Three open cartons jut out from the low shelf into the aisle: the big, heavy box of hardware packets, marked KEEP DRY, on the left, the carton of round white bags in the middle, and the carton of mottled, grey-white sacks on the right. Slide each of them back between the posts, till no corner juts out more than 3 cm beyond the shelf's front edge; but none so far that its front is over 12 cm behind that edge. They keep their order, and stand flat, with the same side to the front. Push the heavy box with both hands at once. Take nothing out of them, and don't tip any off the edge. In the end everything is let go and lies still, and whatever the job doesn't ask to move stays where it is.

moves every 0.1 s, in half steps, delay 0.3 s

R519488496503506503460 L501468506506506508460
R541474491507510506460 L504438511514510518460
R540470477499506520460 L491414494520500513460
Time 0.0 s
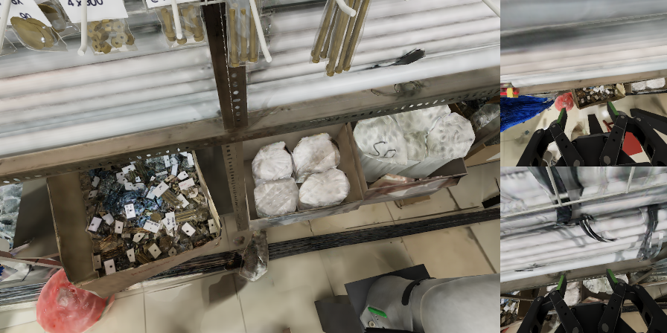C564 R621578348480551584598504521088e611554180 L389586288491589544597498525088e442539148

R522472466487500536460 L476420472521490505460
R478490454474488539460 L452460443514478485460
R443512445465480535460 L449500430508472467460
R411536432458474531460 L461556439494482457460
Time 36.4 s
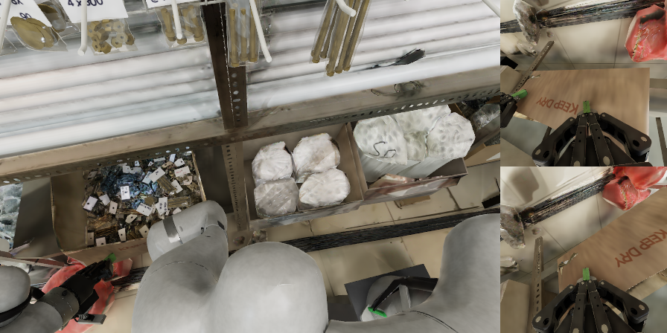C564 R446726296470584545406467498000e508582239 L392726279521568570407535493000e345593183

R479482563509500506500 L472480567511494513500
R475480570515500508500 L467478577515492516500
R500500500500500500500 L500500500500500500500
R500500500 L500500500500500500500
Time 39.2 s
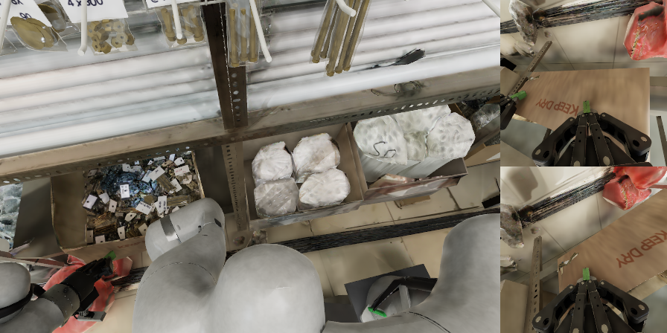C564 R445727297470585544405468498000e508584239 L391726280520569570406533494000e345594185

R500500500500500500500 L500500500500500500500
R502502492 L488494516507498506500
R502504492 L508502494
R501502494 L502502492e502502492
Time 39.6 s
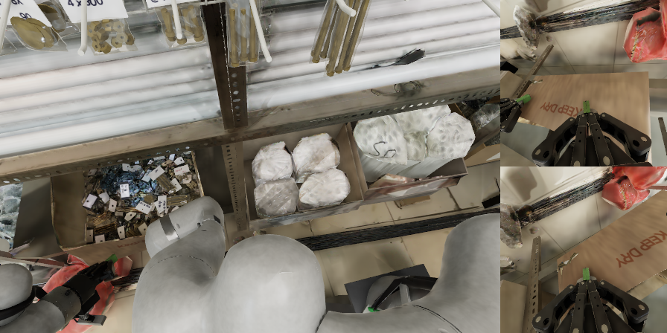C564 R445726297469584544406467497000e508583241 L392726279519570569405531495000e345592186

R499498506502502500500 L497500505502496499500
R497496512504504501500 L495498513505494495500
R496496516 L491496520503496495500
R493494519 L486492523
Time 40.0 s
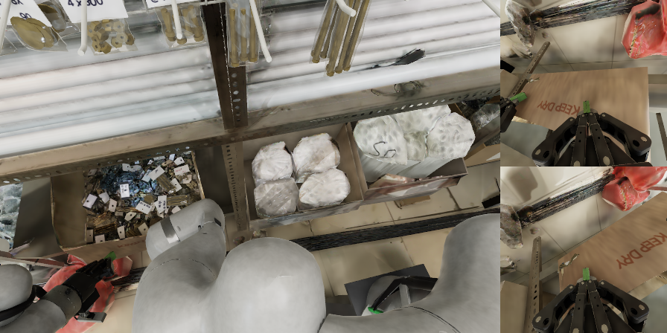C564 R445727297469584544406467497000e508583240 L391726280518569570405530494000e345593185

R488488534503500503500 L481486539503500505500
R484484550505500503500 L474482556507498512500
R480482559509500506500 L470480565511494515500
R476480566512500509500 L468478575515492516500
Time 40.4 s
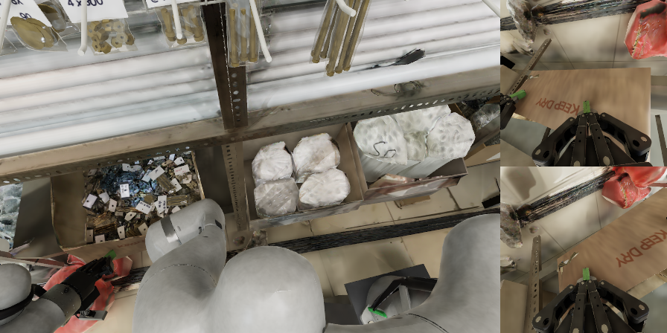C564 R445726297470584545406467498000e508584239 L391726281519568571406533494000e345594184

R500500500500500500500 L500500500500500500500
R500500500 L500500500500500500500
R504502491 L490496508
R502504492 L499498506
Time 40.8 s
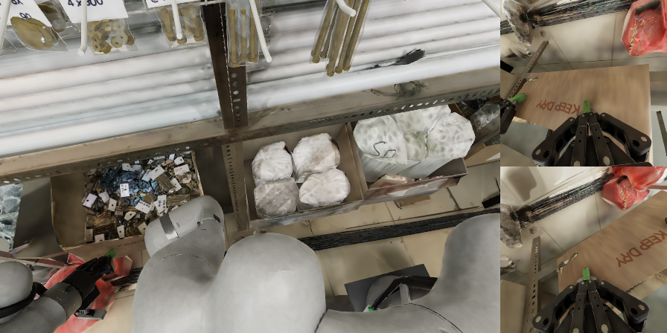C564 R444726298469584544406466498000e508583241 L392726281518569570405529495000e344592187

R501502494 L504504493
R500500502
hold
hold
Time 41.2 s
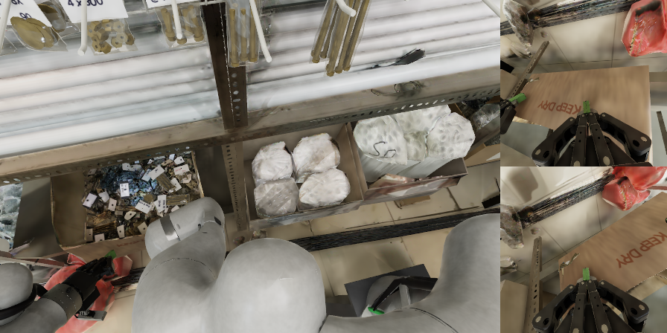C564 R445726297470585544406467498000e508583240 L392726281517569571404529495000e345592186

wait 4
R497502505503500503500 L499502504501498496500
R495502513507502504500 L496506509503494495500
R492498523507502504500 L492502515503496497500
R493490531 L492498517
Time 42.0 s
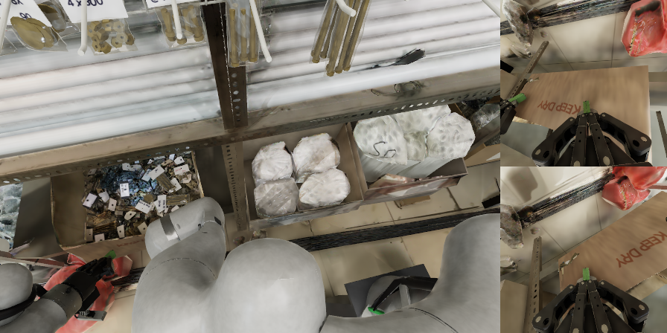C564 R445726297469584544406467498000e508583240 L391725281517568571404529495000e345593186

R486482548 L486490532501500504500
R480476565505500503500 L481486547504500509500
R478474575511500507500 L478484557509498513500
R476472585516500510500 L474482566513494513500
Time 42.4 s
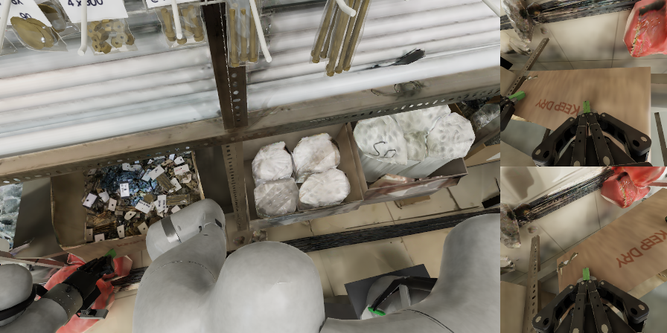C564 R444727298469584545406466498000e508584240 L391726282517568572405531493000e345595184

R500500500500500500500 L500500500500500500500
R500500500500500500500 L500500500500500500500
R491494512 L499502494
R494498515 L501502494
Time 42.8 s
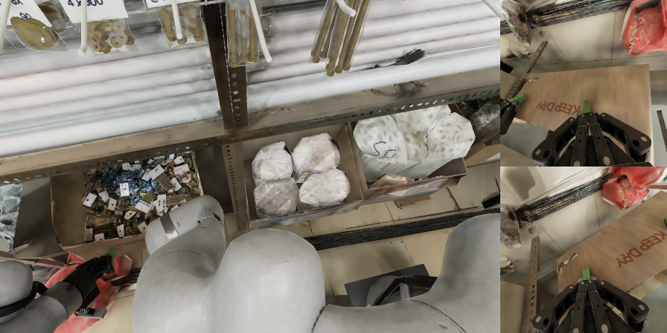C564 R445727297469584544406466497000e508583242 L391726282516568571404528495000e345593186

R501506502502500499500 L500504500501496496500
R495502505506502501500 L496502509504494493500
R493494521 L492498517503496495500
R492490527e498510500 L491496519
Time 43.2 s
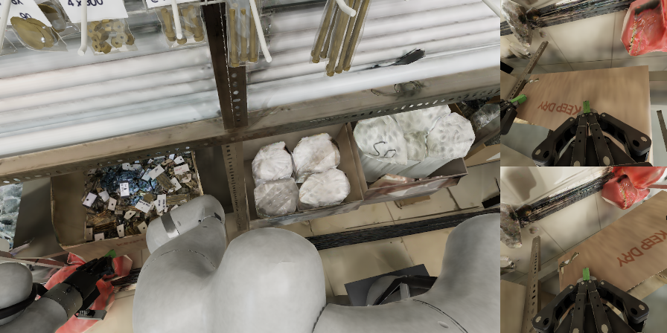C564 R445727298469584544406466497000e508583242 L391726282517568571404528495000e345594185

R485482544502500500500e498506516 L486488534503500505500
R479478561507500504500 L480484549506498510500
R475476570513500507500 L476482558509496513500
R473474580514500510500 L472480567513494515500
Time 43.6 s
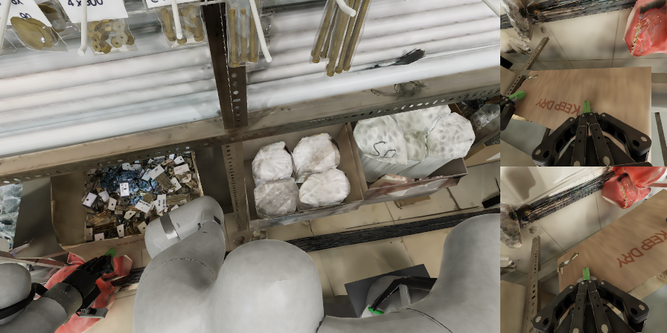C564 R444727298470585544406467498000e508584240 L391726283517567572405531494000e345596183

R471474586516502510500 L472480574515494514500
R500500500500500500500 L500500500500500500500
R500500500500500500500 L500500500500500500500
R499496496 L499500496
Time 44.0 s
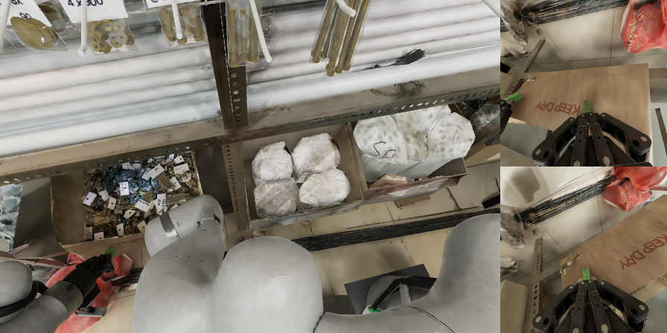C564 R444727298470585543405468498000e508584241 L390726284514568572403526495000e345594185

R499496498
R503500497 L505504497
R499496506503502503500 L497504503499498496500
R496494516507502504500 L496506509498496489500
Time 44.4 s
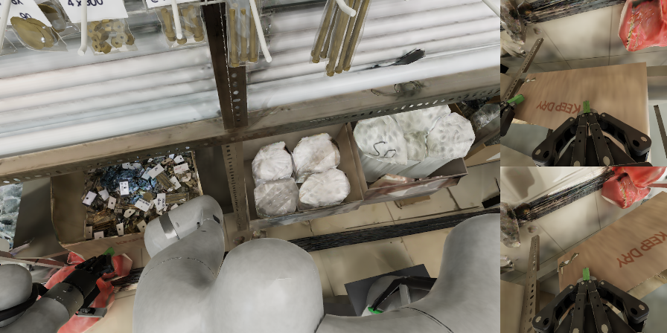C564 R444727299469584545406467497000e508584240 L390725283514567573403525495000e345594184

R494490523 L491502519500498492500
R491486529 L489496522
R485482546 L484488533503498505500
R479478563507502506500 L478484550506496510500
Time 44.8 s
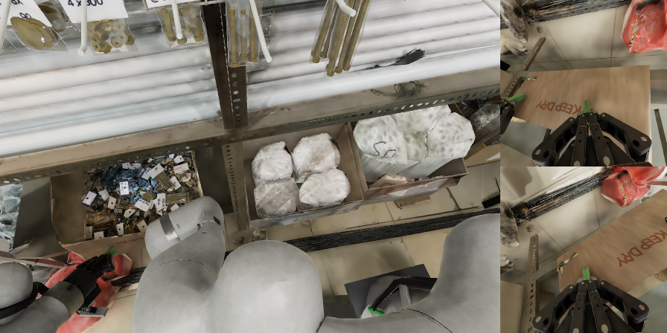C564 R444726299468583546406466497000e508584240 L390726284516567573404529494000e345595185

R475476570510502509500 L473482559509496513500
R473474580516500510500 L471480569513494515500
R500500500500500500500 L500500500500500500500
R500500500500500500500 L500500500500500500500
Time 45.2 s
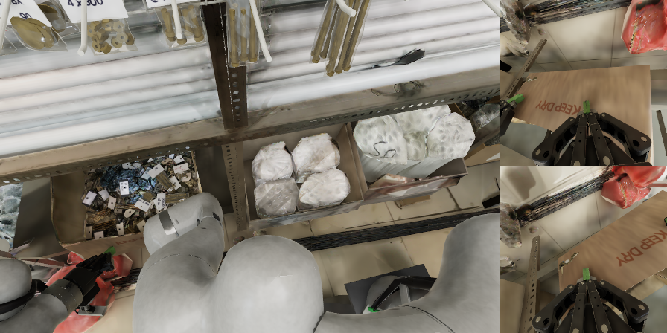C564 R444726299469585544406467498000e508584241 L390726284516568571404528495000e345595186

R504502493 L489496514505498505500
R506502493 L509504496
R500500502505502503500 L500504500502496499500
R492498515507502504500 L492502508504494499500
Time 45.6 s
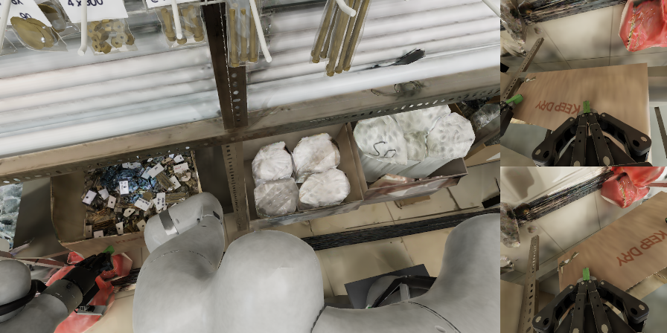C564 R444726300469584544406466498000e508584242 L390725285514567572404526495000e345594185

R494494523505502503500 L490500514
R493490529 L491496519
R487482546503500503500e498502516 L486490534503500505500
R481476563507500504500e498502524 L480486551506498510500
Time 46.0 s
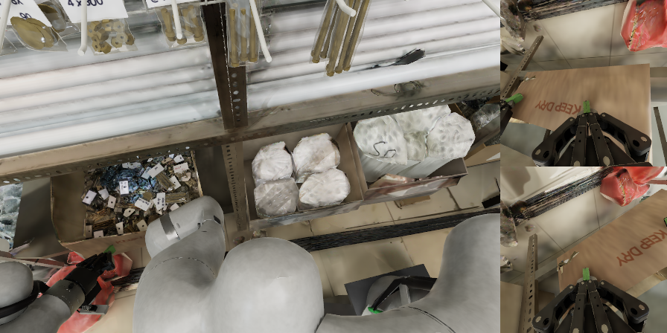C564 R443726300468582547406465497000e508584241 L390726285513566574404527493000e345596184

R479474571513500507500 L475484560509496513500
R475472580516500510500 L473480570513494513500
R475472587514502510500 L472480574516494512500
R500500500500500500500 L500500500500500500500
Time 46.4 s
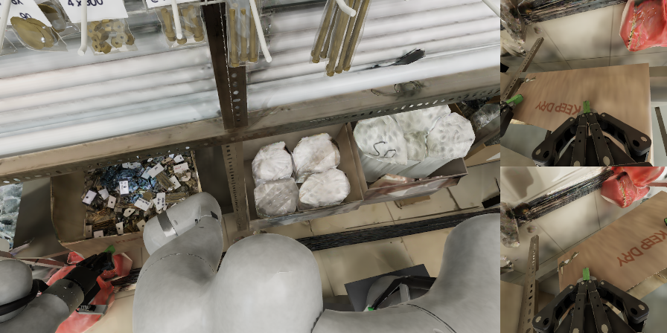C564 R443726300468584545406466497000e508584242 L390726285513567573403525495000e345595185

R500500500 L500500500500500500500
R504500491 L505500489
R504500493 L504500491
R501498494 L502500492
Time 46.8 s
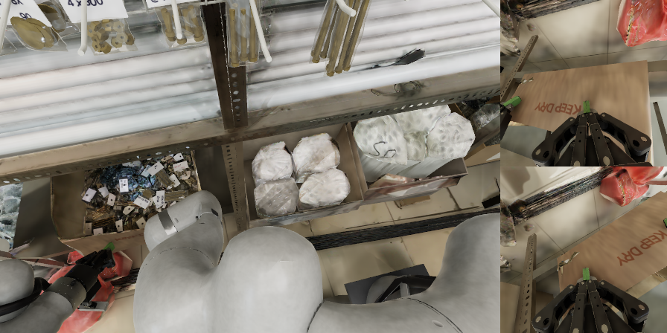C564 R443726302467583545406465496000e508584243 L389725287511566574403522495000e345595185

R496496507503502503500 L495502505500498498500
R496496516507504504500 L493502511503496495500
R495492521506504501500 L492500517
R494488527 L491496519
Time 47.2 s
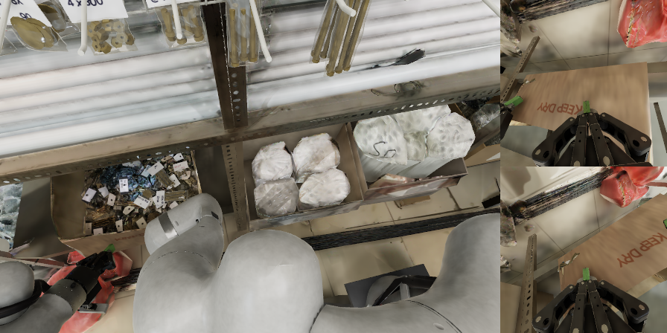C564 R443726301467583546406465496000e508584242 L389725286511566574403522495000e345595185

R487482544503500503500 L486488534503498505500
R482478559507500506500 L480484549506498510500
R479476569511500507500e497500528 L478482558509496513500
R475474578514500510500 L474480568514494511500
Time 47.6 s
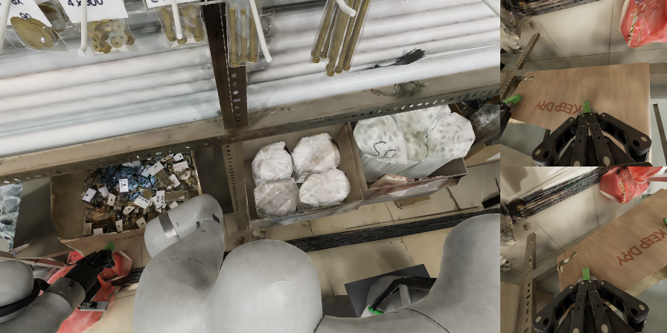C564 R443726302468582547406465497000e508585241 L389725287512565575403524494000e345597184

R500500500500500500500 L500500500500500500500
L500500500500500500500
R504502493 L489494514505498505500
R500502492 L508504494
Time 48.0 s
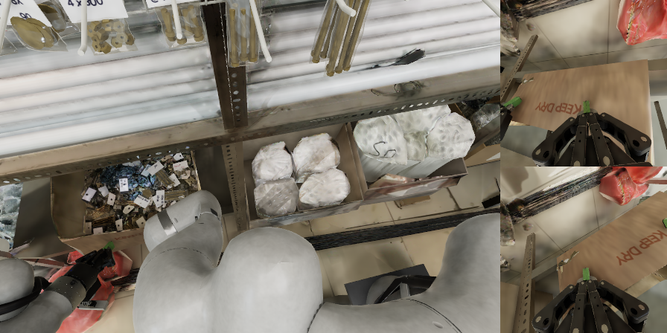C564 R442726303467582546407464497000e508584243 L390725286512566574403522496000e345595186

R501502494 L503504495
R498500508507500504500 L497504503500496498500
R498500516511500505500 L497508512503494497500
R495498519507500504500 L494504517
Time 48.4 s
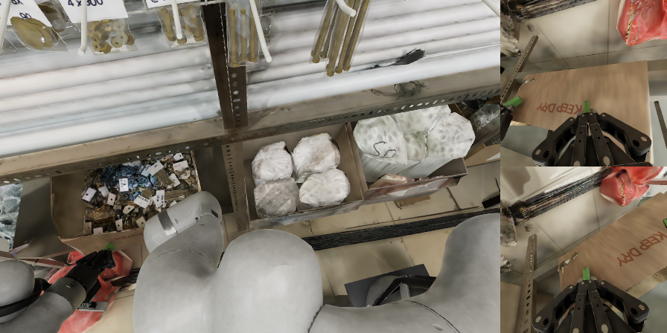C564 R443726301468583545406465497000e508584243 L389725287511566575402521496000e345596185

R492490527 L493498521
R488484542503500503500e499506514 L485488538503500503500
R482478557507500504500e498506518 L477482552506500508500
R478476567511500507500 L475480562510498511500
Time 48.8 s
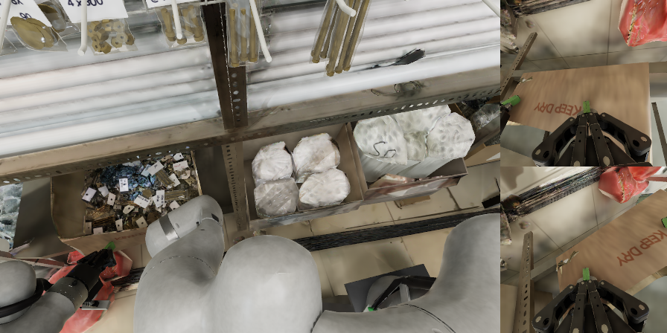C564 R442727303466581548407463496000e508585241 L389726288510565575403523493000e345597185

R476474576513500507500 L471478571514494511500
R500500500500500500500 L500500500500500500500
L500500500
R504502493 L495496513
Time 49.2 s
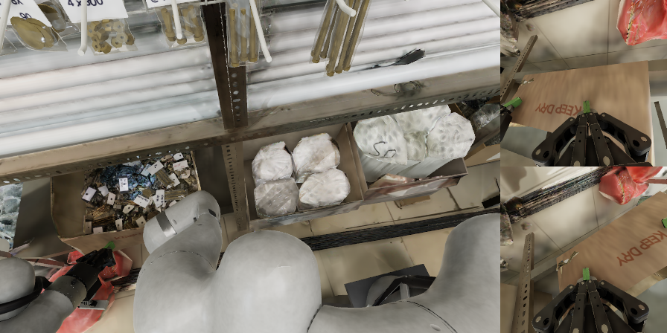C564 R442726303466582546407464496000e508585243 L389726288511566575402521496000e345596186

R504500493 L507504496
R501500494
hold
R501498504
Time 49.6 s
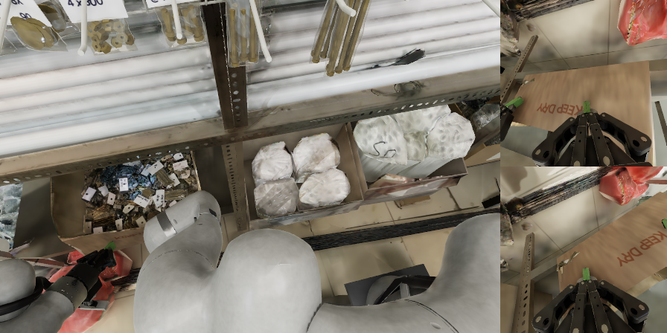C564 R442727302467582546407464496000e508585243 L389726288511566575402521496000e345596186

hold
hold
hold
hold
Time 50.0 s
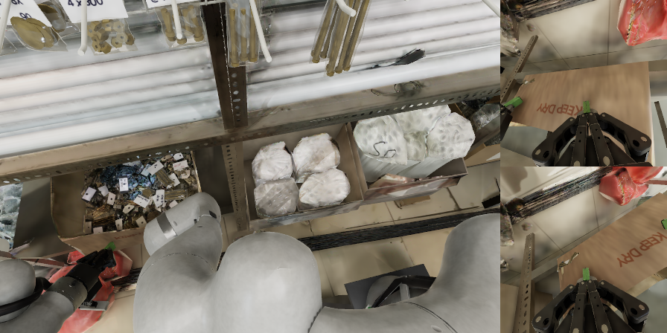C564 R442727302466582547407464496000e508585242 L389726287511566575402521496000e345596185

R499498506504500501500 L499500506500498498500
R497496512506502501500 L497500512503494497500
R496492518 L493496521503496497500
R494490525 L490492524
R488486540501500502500 L482486541503500503500
R481480555505500505500 L476480558508498508500
R476478564509500506500e498506524 L470478567512496511500
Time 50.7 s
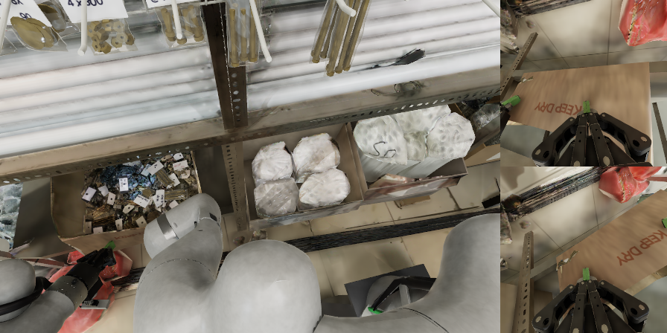C564 R442726303467581548407464496000e508585241 L389726288511565575403523494000e345597185

R473476572512502509500e498510518 L465476576516494512500
R500500500500500500500 L500500500500500500500
R500500500 L500500500500500500500
R507502489 L507502489
